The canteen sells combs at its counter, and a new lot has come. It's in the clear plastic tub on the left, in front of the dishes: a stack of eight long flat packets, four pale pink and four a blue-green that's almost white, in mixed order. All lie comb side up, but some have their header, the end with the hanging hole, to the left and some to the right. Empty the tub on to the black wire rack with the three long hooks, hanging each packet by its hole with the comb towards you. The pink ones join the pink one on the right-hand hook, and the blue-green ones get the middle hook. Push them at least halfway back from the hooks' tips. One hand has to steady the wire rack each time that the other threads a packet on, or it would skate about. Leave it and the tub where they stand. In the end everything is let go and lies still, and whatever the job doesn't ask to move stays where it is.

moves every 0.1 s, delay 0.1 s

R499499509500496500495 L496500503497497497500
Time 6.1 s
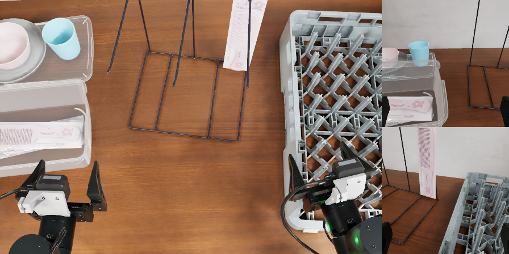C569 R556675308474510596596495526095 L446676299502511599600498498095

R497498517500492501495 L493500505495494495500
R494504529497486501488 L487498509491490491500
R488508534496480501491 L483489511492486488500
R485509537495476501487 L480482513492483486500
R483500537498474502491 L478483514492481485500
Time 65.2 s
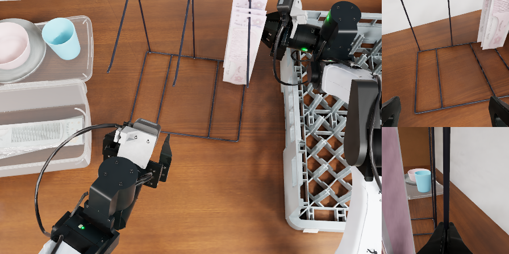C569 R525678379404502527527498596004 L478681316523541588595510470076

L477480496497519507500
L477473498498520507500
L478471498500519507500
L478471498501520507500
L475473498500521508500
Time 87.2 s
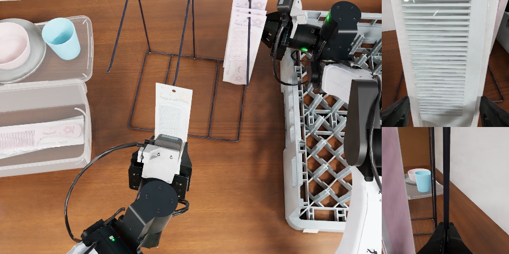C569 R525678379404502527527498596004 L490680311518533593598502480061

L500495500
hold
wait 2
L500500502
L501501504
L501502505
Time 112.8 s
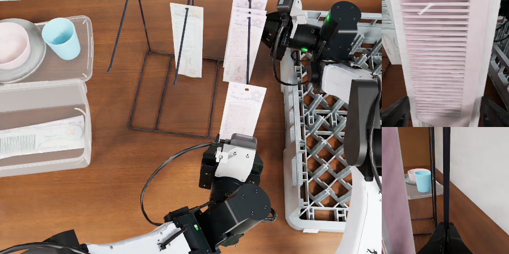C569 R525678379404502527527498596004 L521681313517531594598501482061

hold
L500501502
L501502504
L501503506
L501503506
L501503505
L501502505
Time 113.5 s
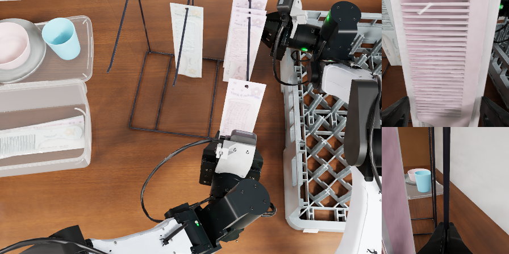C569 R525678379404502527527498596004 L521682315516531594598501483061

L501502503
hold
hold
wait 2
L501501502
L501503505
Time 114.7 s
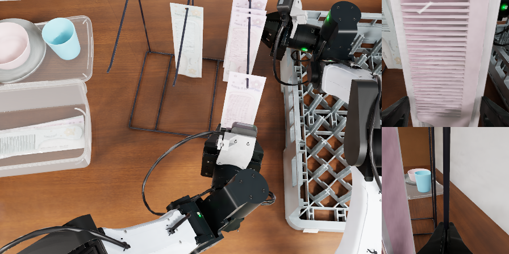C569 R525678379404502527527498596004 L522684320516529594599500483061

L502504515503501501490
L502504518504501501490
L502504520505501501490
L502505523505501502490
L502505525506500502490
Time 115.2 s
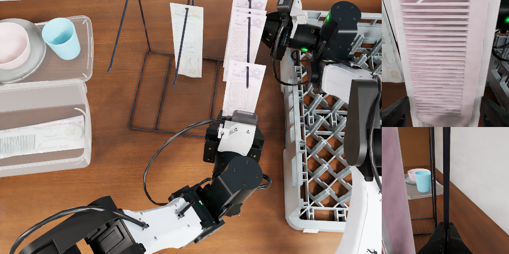C569 R525678379404502527527498596004 L523684328517522596599499483061

L502505526506500502490
L502505526506500502490
L502504526506501502490
L503504526506501501490
L503504526506501501490
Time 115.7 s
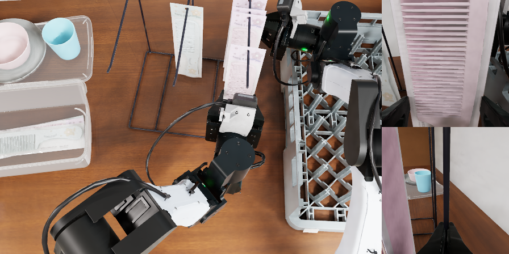C569 R525678379404502527527498596004 L523685339516512598599499484061

L503504526505501501490
L502504517503501501490
L501503515502501501490
L502502514
L502502513501501501490
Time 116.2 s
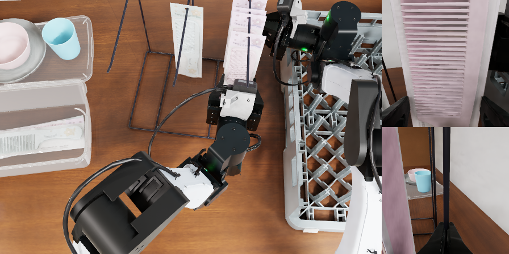C569 R525678379404502527527498596004 L524685348516505599599500484061

L502503511
L501504509
L502504509
L501504509
L501505506
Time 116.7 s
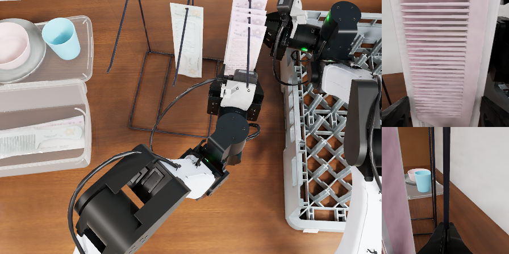C569 R525678379404502527527498596004 L524684353516503599599501484061

L501505506
L501505507
L501505505
L501505503499501501517
L501505501499500500517
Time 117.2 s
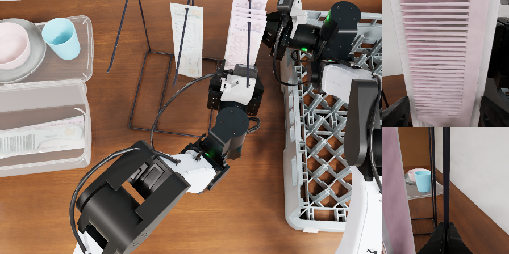C569 R525678379404502527527498596004 L524684356516503599599501484061

L501505500499500501515
L500506499
L500507499
L500506499
L500505499
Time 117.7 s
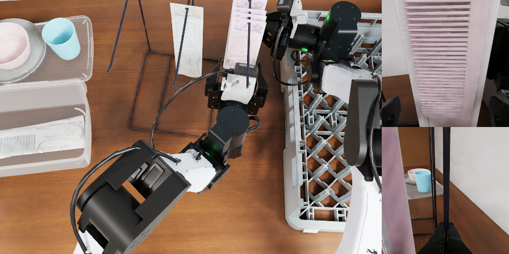C569 R525678379404502527527498596004 L525684356516503599599501484076

L500504499
L500503499
L500503499
L500502499
L500502499
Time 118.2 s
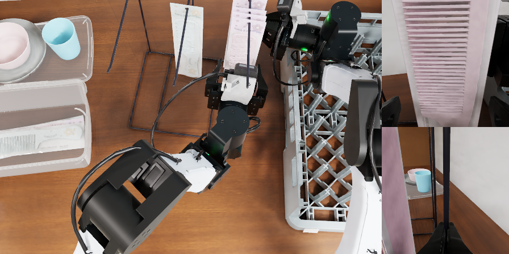C569 R525678379404502527527498596004 L525685356516504599599501484076

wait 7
L497502485
L494503472
L488499462499500499500
L488484458500501497500
L486471458502500495500
L489467473504499493500
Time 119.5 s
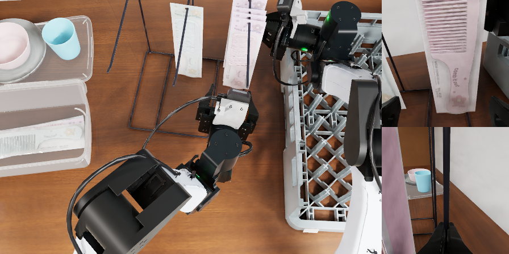C569 R525678379404502527527498596004 L520693344517512598598507482076

L484471476502499494500
L476475475499500495500
L470473470497501495500
L480472478499501494500
L480474479499501493500
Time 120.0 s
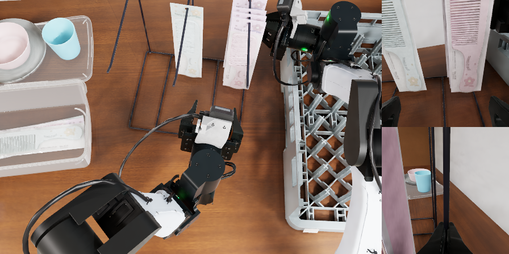C569 R525678379404502527527498596004 L511688333518515597598506481076

L476479477497502495500
L471479472496502495500
L481476480499502493500
L478478484498499491500
L471483485495497492500
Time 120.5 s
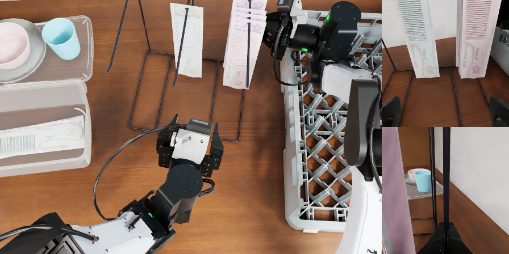C569 R525678379404502527527498596004 L502684323519522596598505479076

L462481483494494490500
L473478489498495489500
L472481493497492487500
L466488495493488487500
L468486496494488486500
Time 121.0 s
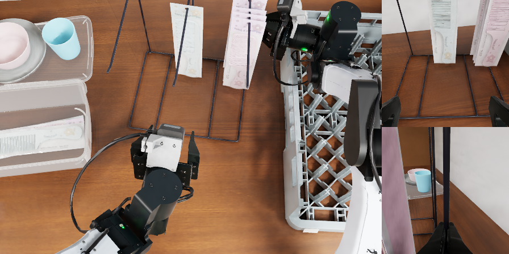C569 R525678379404502527527498596004 L489682316514533594599500486076

L467481498496486483500
L463481500494483482500
L474479502498487484500
L476472505500486481500
L471473504497484482500
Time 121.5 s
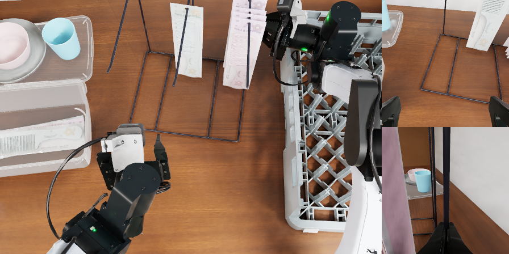C569 R525678379404502527527498596004 L474683313500545589599490505076

L477475504499487484500
L478472505501486482500
L471475503498485483500
L477476504499488486500
L477473505500487484500
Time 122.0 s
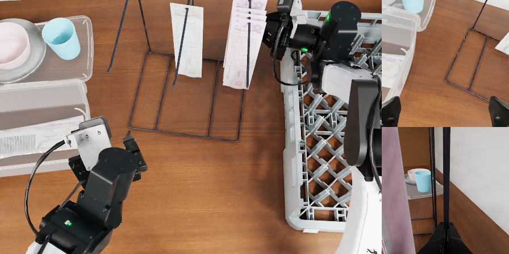C569 R525678379404502527527498596004 L461682312488556582594481527076

L472476504498485484500
L478477504500488486500
L479476505501488486500
L474479504498486486500
L467480505496482485500
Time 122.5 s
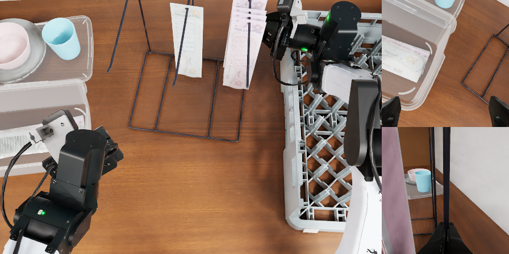C569 R525678379404502527527498596004 L449679311481566572585473546076

L468482507495482484500
L470486508494482484500
L472487510495482484500
L475489512495481485500
L475490512495481486500
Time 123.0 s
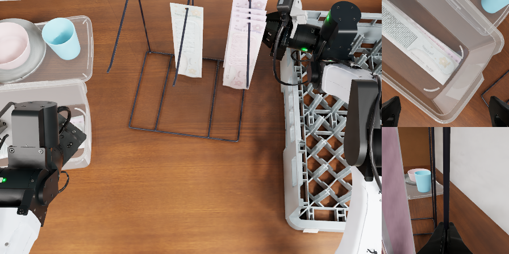C569 R525678379404502527527498596004 L434679311476581554564471571076

L476492513495481486500
L476493514495480487500
L479495515494480487500
L479496516494479488500
L480498517494479488500
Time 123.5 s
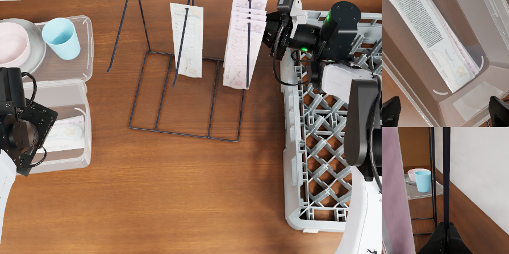C569 R525678379404502527527498596004 L424681313479592532539478589076

L480499518495479488500
L480501518494478489500
L481503518494478489500
L481507519494478489500
L480512518493478490500
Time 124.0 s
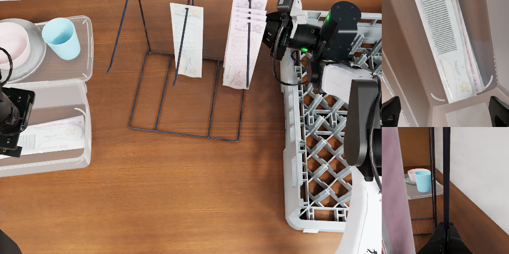C569 R525678379404502527527498596004 L416686318489599511511490599076

L483521515495481491500
L486528514497484493500
L490528511498486495500
L492515511501490497500
L494511510503494499500
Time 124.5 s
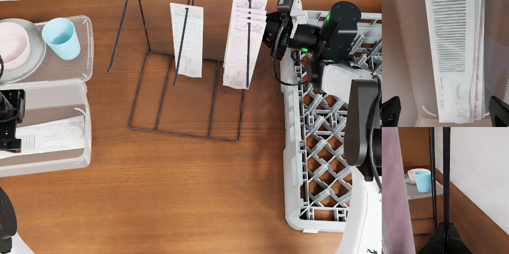C569 R525678379404502527527498596004 L411699320500600497491503600076

L495510509505496501500
L496514506503497501500
L499517499
L499515499
L498513499
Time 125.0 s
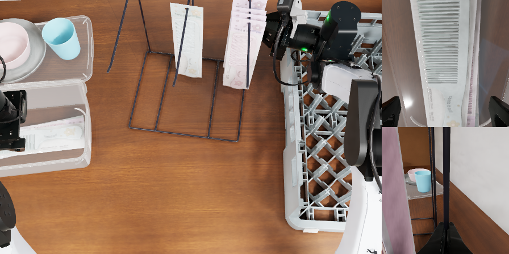C569 R525678379404502527527498596004 L410704323500600499489501599076

L498511500
L498510500
L498510500
L498510499
L498507499
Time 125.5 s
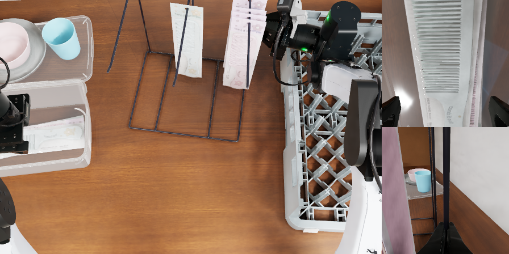C569 R525678379404502527527498596004 L410709323500600499489500599076

L498504499
L498502500
L498501500
L498501500
L498501500
L498501500
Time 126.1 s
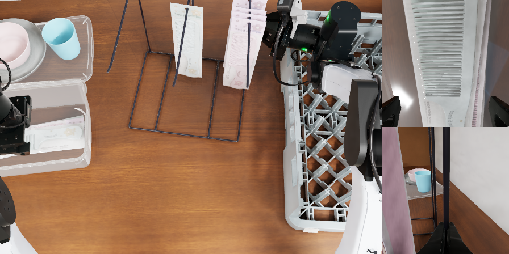C569 R525678379404502527527498596004 L410710323500600499488501599076

hold
hold
hold
hold
hold
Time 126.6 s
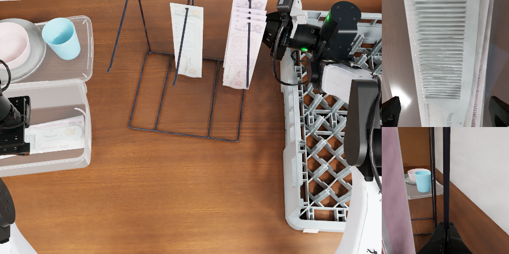C569 R525678379404502527527498596004 L410710323500600500487500599076

L499503500
L500507500
L500506500
L500507499
L500509500
L501511499
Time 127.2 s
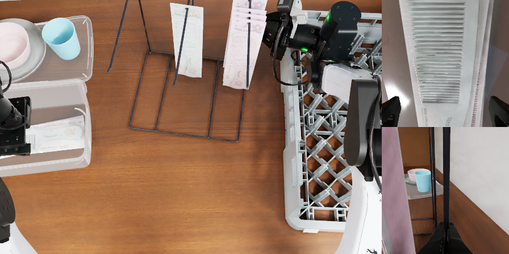C569 R525678379404502527527498596004 L409712323499600501486499599076

L501511499
L501509499
L500506499
L500503499
L500502499
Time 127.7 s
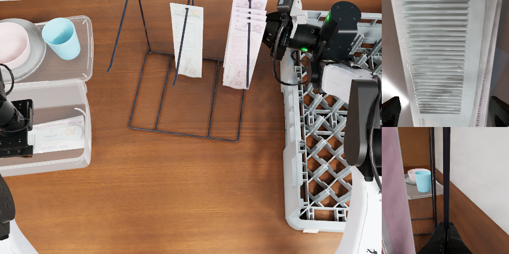C569 R525678379404502527527498596004 L409715323500600500486500599076

hold
hold
hold
hold
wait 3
L500500500500500500460
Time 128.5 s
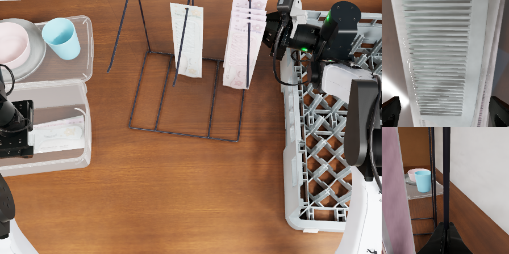C569 R525678379404502527527498596004 L409715323500600500486500599076

L500500500500500500460
L500500500500500500460
L500500500500500500460
L500500500500500500460
hold
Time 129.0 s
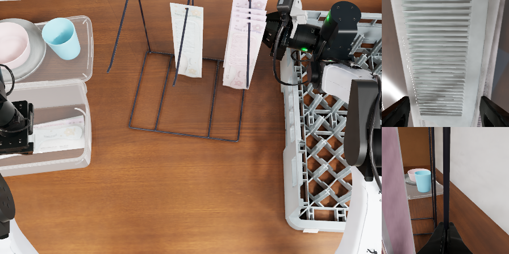C569 R525678379404502527527498596004 L409715323500600500486500599061

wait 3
L500497500
L500494500
L500488501
L499481504
L497468512
L494455523504500502490
L494443523505500502490
L497438516504500502490
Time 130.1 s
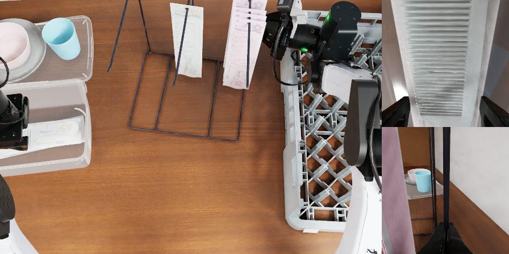C569 R525678379404502527527498596004 L409707324501600497486503599061

L504436505506504504490
L510434499510508506490
L515440491514513509490
L519444490518518513490
L523459484517521514490
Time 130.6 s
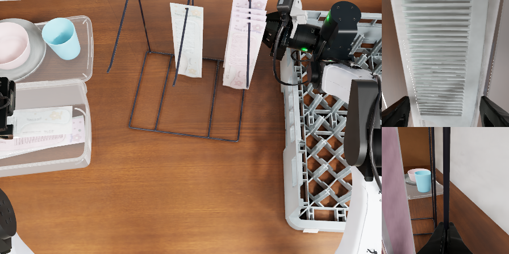C569 R525678379404502527527498596004 L410687322496600503492496600061

L523471482514522514490
L522477481512522514490
L522477481512523514490
L522477482513523514490
L522477483514522515490
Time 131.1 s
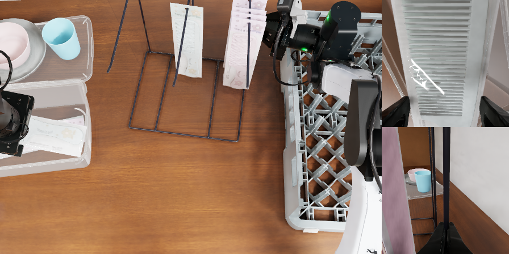C569 R525678379404502527527498596004 L420679315484596524519479596061

L524479484514522515490
L525481484513522515490
L526483485513522515490
L527485486513521515490
L529486487513521515490
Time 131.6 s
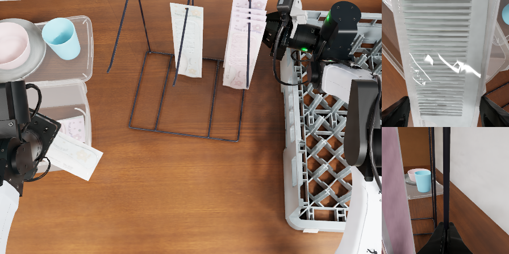C569 R525678379404502527527498596004 L430674309479586546549469581061

L529487488514520515490
L530489489514520515490
L531491489514519515490
L532492490514518515490
L532493491514517515490
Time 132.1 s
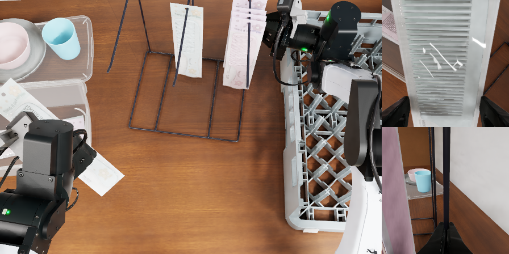C569 R525678379404502527527498596004 L445673305482573566575467557061

L533494492514517514490
L533495493515516514490
L533496493515516514490
L533496493515516515490
L533496493515516515490
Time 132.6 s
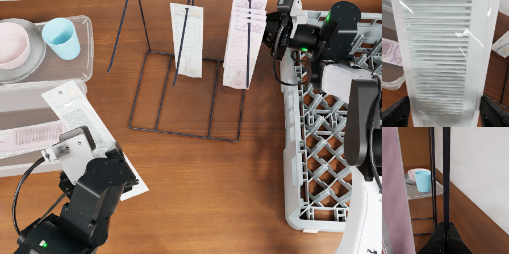C569 R525678379404502527527498596004 L462675303492558581592472528061

L533495493515516515490
L533496493515516515490
L534498493515516516490
L534501494514516517490
L533502494513516517490
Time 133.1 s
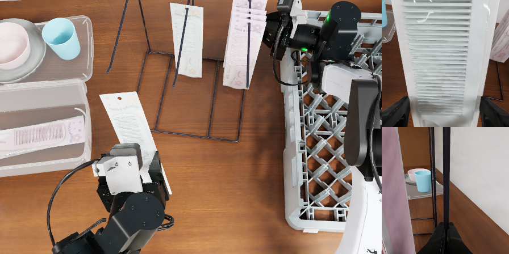C569 R525678379404502527527498596004 L479675302507541591598483500061

L521501495509511515490
L515502503507509512490
L512501511506506508490
L512504513504506508490
L508504508502506507490
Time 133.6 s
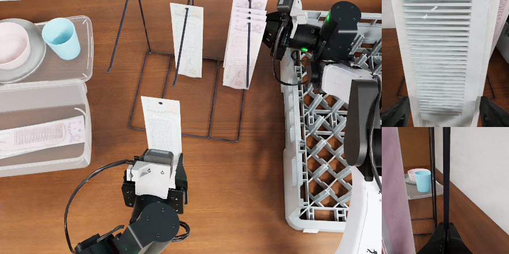C569 R525678379404502527527498596004 L489677304514531594599496486061

L506502507501505504490
L505499507501504501490
L504500508501503500490
L505498507501503500490
L505499507501503500490
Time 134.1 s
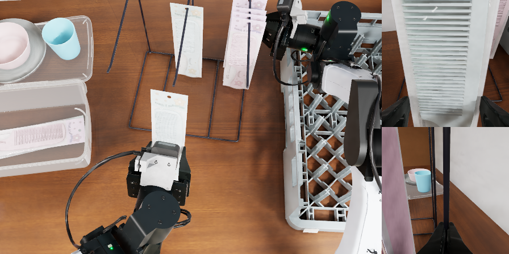C569 R525678379404502527527498596004 L489679308515532594599501484061

L505498507501503500490
L505497508501503499490
L505495505501503499490
L505493502501503499490
L506491501502503498490
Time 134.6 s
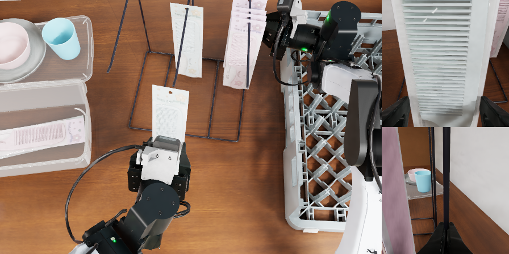C569 R525678379404502527527498596004 L489681311515533593599502484061

L505491501502502498490
L504491501502502498490
L504491501502502498490
L504491501
L503492501
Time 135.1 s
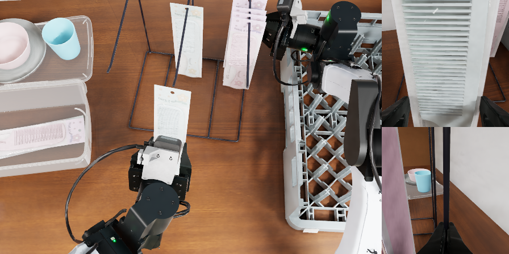C569 R525678379404502527527498596004 L490681311516533593598502482061

L502492501
L502493501
L501494501
L501495501
L501496501
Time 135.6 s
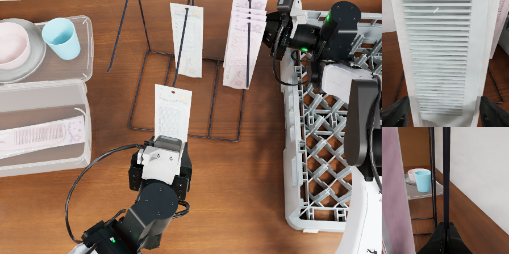C569 R525678379404502527527498596004 L490680311517532593598501481061

L501497501
L501498501
hold
hold
hold
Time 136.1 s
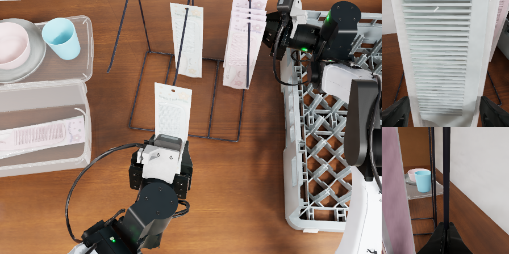C569 R525678379404502527527498596004 L490679311518531593598501481061

hold
L499502501
L499502503
L499504504
L500506505
L501508503
L501507501
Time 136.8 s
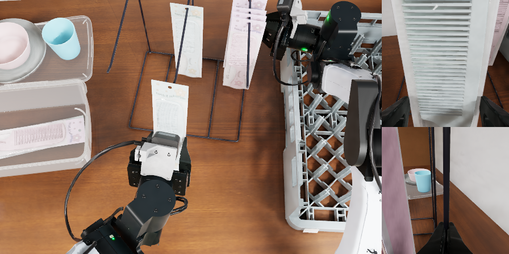C569 R525678379404502527527498596004 L490678313517529594598500482061

L501505500
L501505500
L501505500
L501505500
L500504500
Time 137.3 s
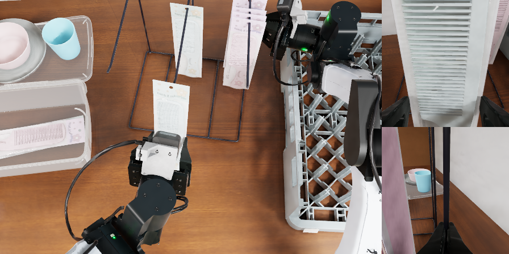C569 R525678379404502527527498596004 L490679313517530594598500482061

L500502500
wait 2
L501503503
L501504505
L501503504
L501502504
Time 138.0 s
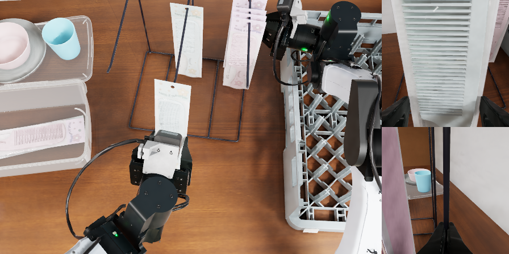C569 R525678379404502527527498596004 L490681314517531594598501482061

L502500504
L502502505
L502502505
L501502503
hold
